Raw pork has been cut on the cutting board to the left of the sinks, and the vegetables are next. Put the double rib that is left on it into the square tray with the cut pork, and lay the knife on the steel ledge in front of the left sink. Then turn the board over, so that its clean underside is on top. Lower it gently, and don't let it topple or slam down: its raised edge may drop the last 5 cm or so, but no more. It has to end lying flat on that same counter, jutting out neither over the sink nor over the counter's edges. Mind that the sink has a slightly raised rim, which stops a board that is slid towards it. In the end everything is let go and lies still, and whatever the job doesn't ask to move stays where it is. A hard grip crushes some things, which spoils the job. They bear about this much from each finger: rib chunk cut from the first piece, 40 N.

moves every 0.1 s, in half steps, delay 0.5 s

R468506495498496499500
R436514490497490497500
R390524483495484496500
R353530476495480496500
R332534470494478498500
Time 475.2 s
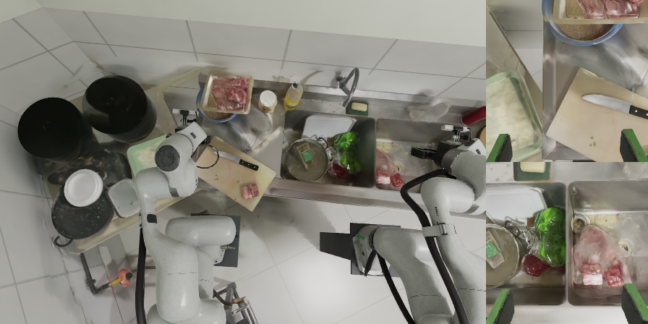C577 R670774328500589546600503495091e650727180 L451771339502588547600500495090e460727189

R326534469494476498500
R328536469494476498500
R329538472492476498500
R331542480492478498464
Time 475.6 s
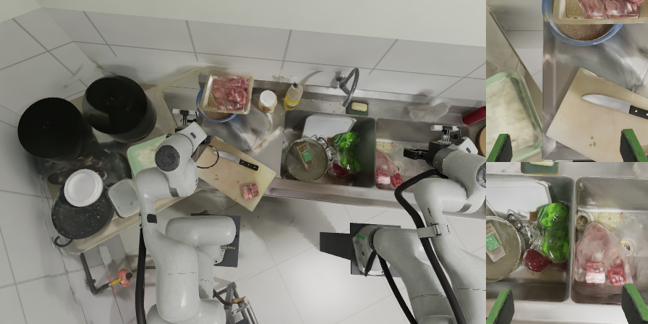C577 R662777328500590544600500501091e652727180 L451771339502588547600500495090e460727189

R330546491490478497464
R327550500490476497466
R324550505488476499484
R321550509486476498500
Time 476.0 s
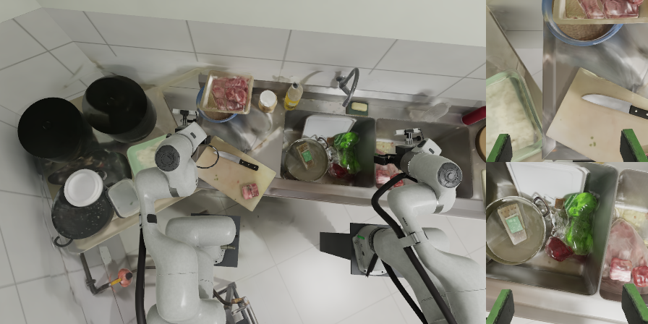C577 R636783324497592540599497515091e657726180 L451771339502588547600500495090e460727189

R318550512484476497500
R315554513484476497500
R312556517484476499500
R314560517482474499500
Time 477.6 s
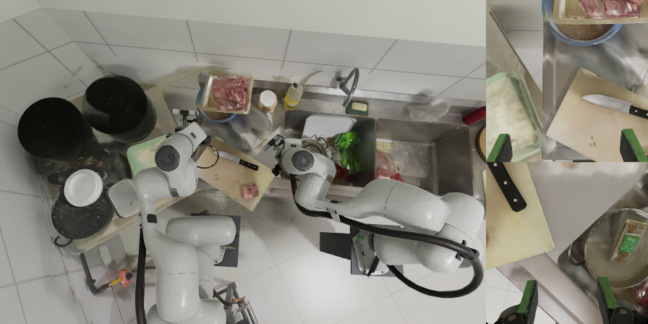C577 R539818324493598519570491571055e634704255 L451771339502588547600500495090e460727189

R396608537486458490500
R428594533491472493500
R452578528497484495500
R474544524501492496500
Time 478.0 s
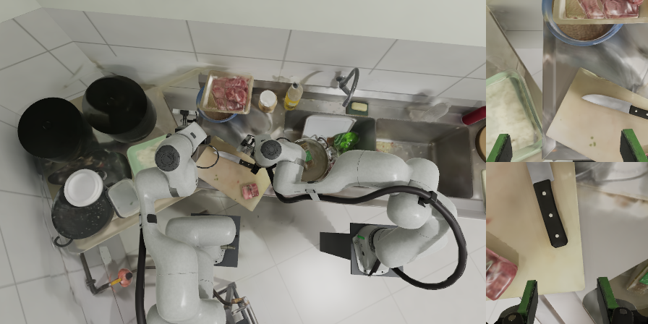C577 R516832326495600508555496584055e622719281 L451771339502588547600500495090e460727189

R488516519503494497500
R494494515505496497500
R498486514505496497500
R499486512505496497500
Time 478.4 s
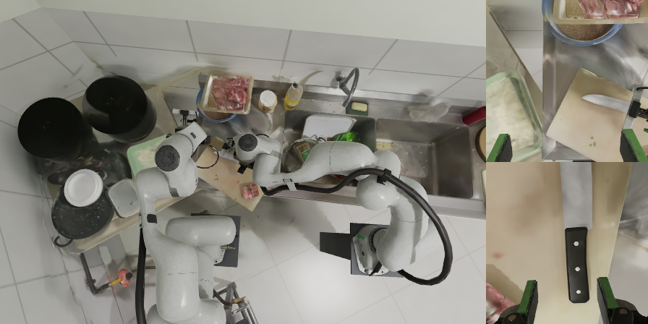C577 R502849329499600499539502592055e608738293 L451771339502588547600500495090e460727189

R501488511505496497500
R500492508505496497500
R501494504
hold
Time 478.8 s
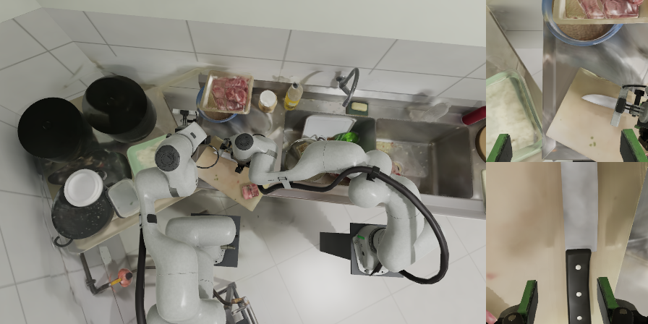C577 R500855330499600497537503593055e605744294 L451771339502588547600500495090e460727189

hold
hold
hold
hold
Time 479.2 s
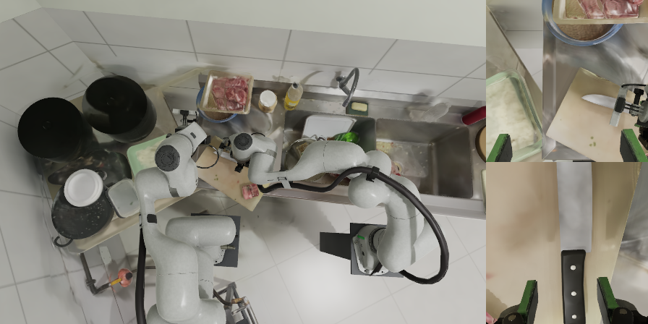C577 R500853331500600499536501593055e605744294 L451771339502588547600500495090e460727189

R505518504500502500500
R507536504500504500500
R507548504
R502554499
R495552494499504504500
R491546493499504504500
R491534493499504504500
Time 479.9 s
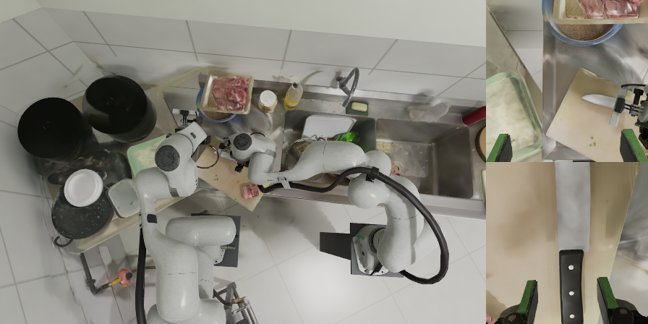C577 R500854332501600500536500593055e605744294 L451771339502588547600500495090e460727189

R491522495499504504500
R488516497500506506460
R488512499500506506460
R490512497501506504460
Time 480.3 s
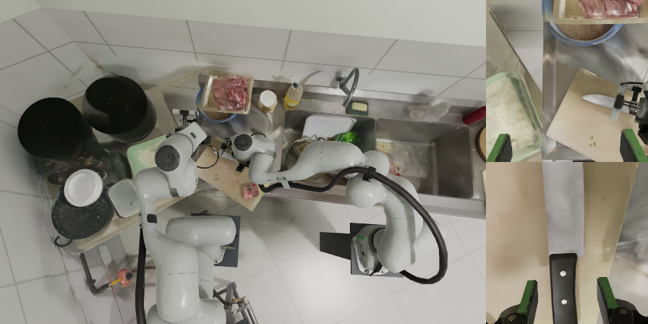C577 R502859333502600500536499593055e604746295 L451771339502588547600500495090e460727189

R491514495499504504466
R493514496499504504474
R493514494499504504474
R495514494499502502474
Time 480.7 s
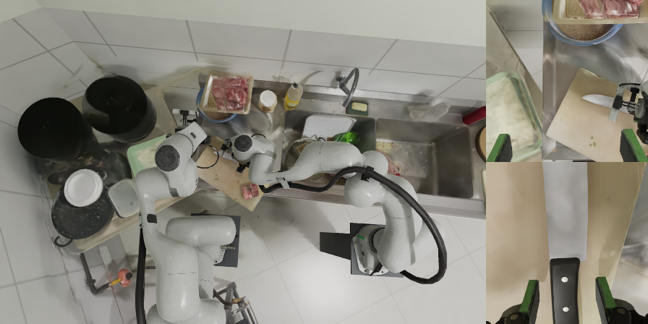C577 R502861332502600500536499593043e603747295 L451771339502588547600500495090e460727189

R500514494
R500514494
R500514494
R500514494
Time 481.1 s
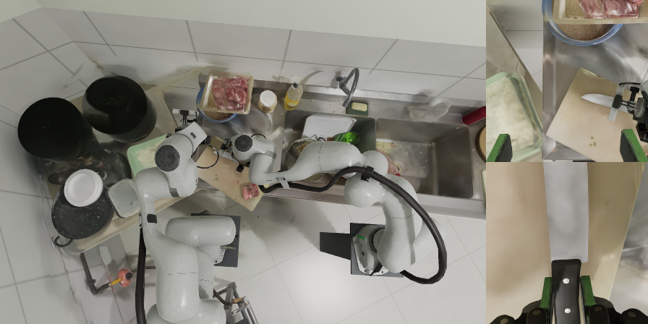C577 R501861333501600500537499593026e603747295 L451771339502588547600500495090e460727189

R500514494
R500514494
R500514494
R500514494
R500514494
R500514494
R501514496498500499514
R501516496498500499514
R501516496498500499514
R501514498498500499506
hold
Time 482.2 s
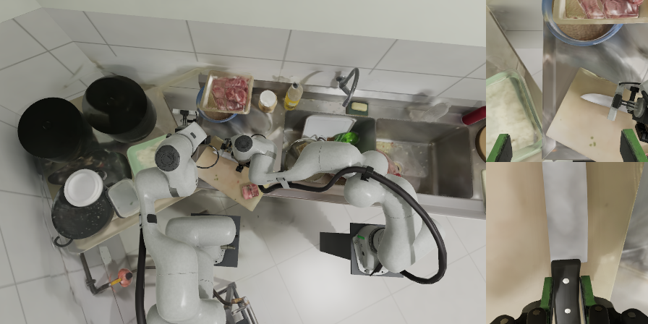C577 R501861333500600501538499593026e603748295 L451771339502588547600500495090e460727189

R501492504
R501490504500500500460
R501490504500500500460
R501492504500500500463
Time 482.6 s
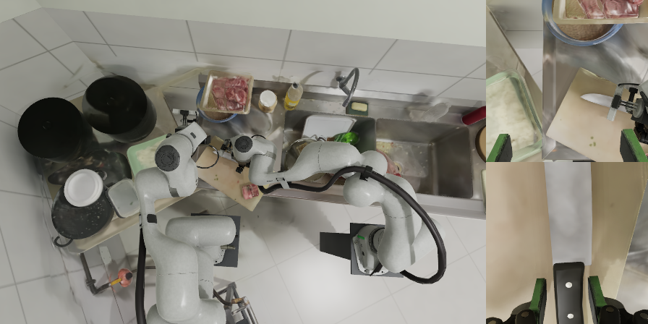C577 R501864332500600500538500593040e603748295 L451771339502588547600500495090e460727189

R502496501500500500474
R502494501500500500474
R502494501500500500474
R502494501
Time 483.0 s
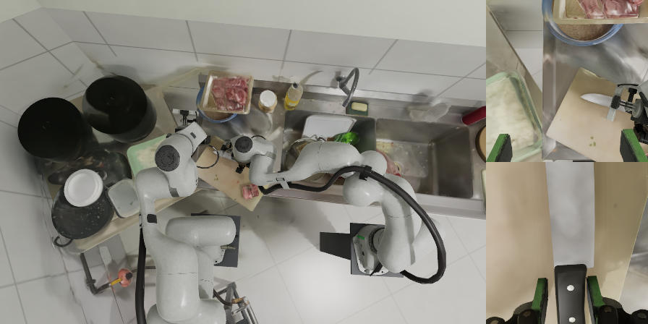C577 R501864332500600500538500592032e603749295 L451771339502588547600500495090e460727189

R502494501
R502494501
R502494501
R502496499
R502496499
hold
R503500497
R503500497
R503502497
R503502497
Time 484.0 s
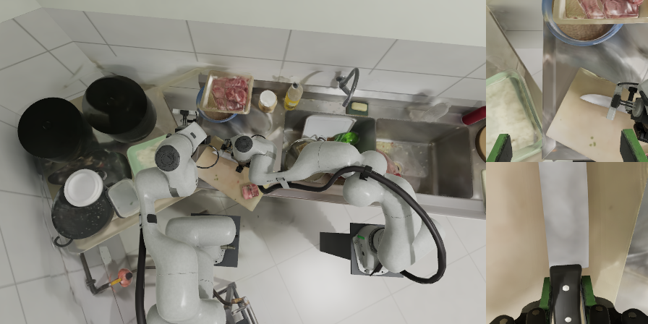C577 R500864333500600500538500592027e603749295 L451771339502588547600500495090e460727189

R512476493 L516512496494510505500
R524450490 L529524492487522509500
R563428477498496499490 L554546480479536517500
R601412460498492499490 L572560473471546521500
R643420443496488499490 L589576459468554526500
R671432435498482499490 L597586447464558529500
R687454429498482499490 L599594437466560530500
R692470426498482501490 L597598430466558530500
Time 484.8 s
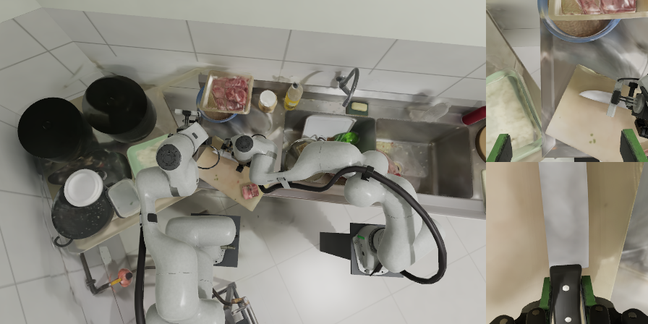C577 R501861333500600501538499593027e605746295 L453773338503590544600501490090e459727190

R690482426499482502490 L594600427469556528500
R685488428501482502490 L590602426469554527500
R682494432503482503490 L588606425470554525500
R677498434503482503490 L589608424469552522500
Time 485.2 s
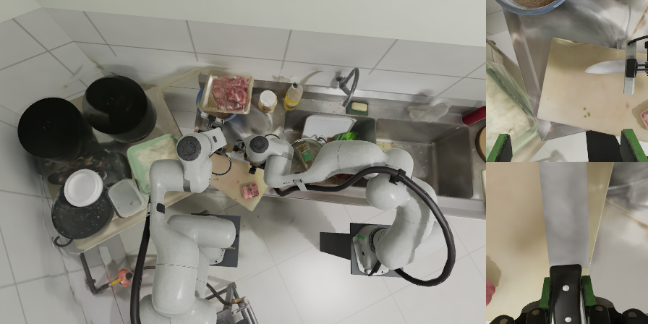C577 R519850328501600500533499594027e617730291 L467784331503596528593508465090e453724193

R673506440506482502490 L587614423467552520500
R671512447508482502490 L586618427467552520500
R661524455510482501490 L582626432467552520500
R650534462512480501490 L579632435465552519500
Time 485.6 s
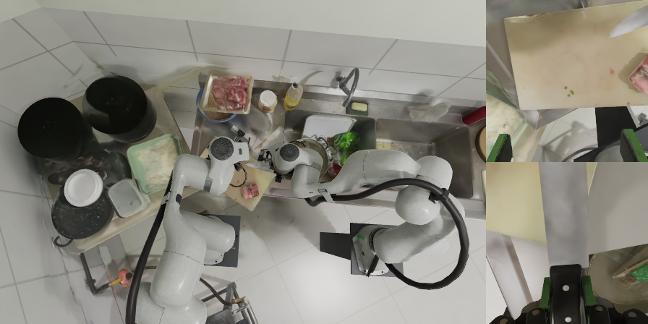C577 R546849317501600498525502597027e632714280 L482799321495599514579513440090e447719199

R617538476514484502490 L570640439468546516500
R586542483512486503490 L564646444471540514500
R547540495507492504490 L551634454477526508500
R522538504505492506490 L540620464484516504500
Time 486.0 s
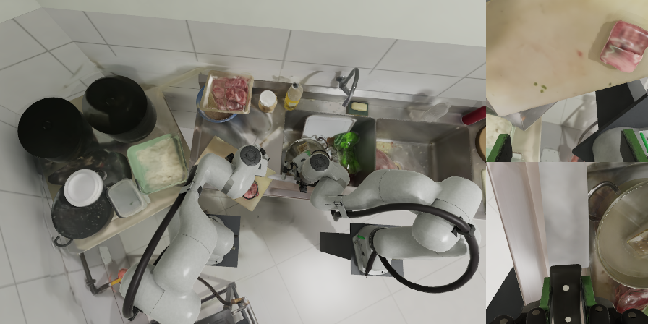C577 R573853306501600494518505598027e638705263 L494815309484599501560511421090e446712211

R496536507502496507490 L526598476491508502500
R477536506497498510490 L519580485
R468528503495500511490 L510548495
R461516505497498510490 L503524503
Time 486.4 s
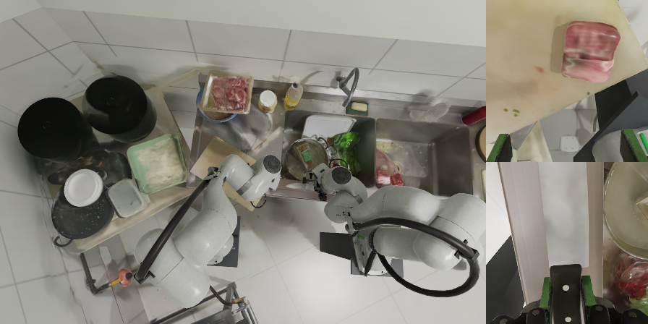C577 R595861299503600499512501599027e638703253 L503835300474596494540505409090e456703230

R457504511500498508490 L502508509
R460498516502498507490 L501498513
R462496516502498507490 L502496513
R466496517502498507490 L501496513
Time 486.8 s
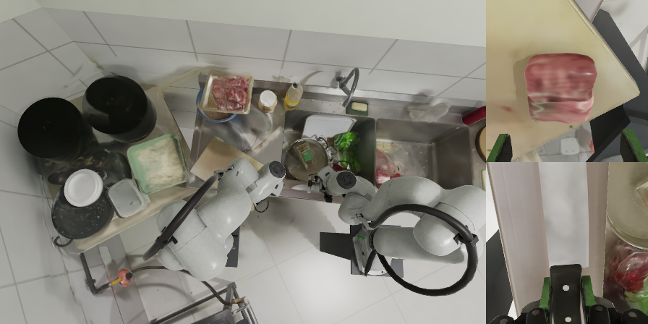C577 R601866299504600501510499599027e641704260 L507850295473595489535499406090e466700246

R471498513 L502498509
R479502507 L500498506
R489504501
R496504499
